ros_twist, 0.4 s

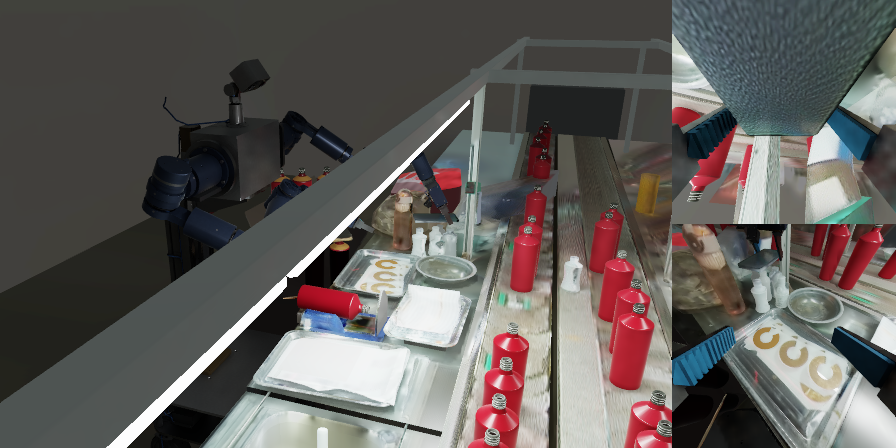R 400 105 198, 61 59 -53, 70 -72 0, 92. L 632 400 154, 43 19 -88, -39 92 1, 77. Camera 950 -1677 881, -32 88 -34, 94 34 0

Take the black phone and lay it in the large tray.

right_twist: {linear: {x: 0.000, y: 0.000, z: 0.000}, angular: {x: 0.00, y: 0.00, z: 0.00}}
right_gripper: {position: 0.092}
left_twist: {linear: {x: -0.011, y: -0.014, z: 0.022}, angular: {x: 0.00, y: 0.00, z: 0.00}}
left_gripper: {position: 0.061}
